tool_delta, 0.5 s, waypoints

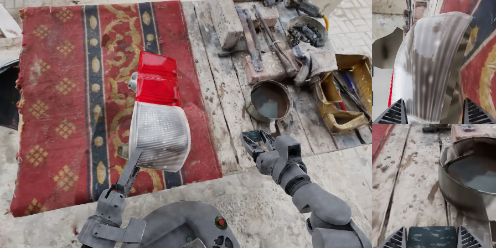R 291 694 233, -15 65 74, 98 0 20, 61. L -81 646 135, 33 22 92, -8 98 -20, 73. Base. Camera 715, 9 93 36, 100 -9 0

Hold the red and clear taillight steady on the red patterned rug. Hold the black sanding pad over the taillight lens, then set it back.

R552467477501500498494 L500500500500500500494 B500500500
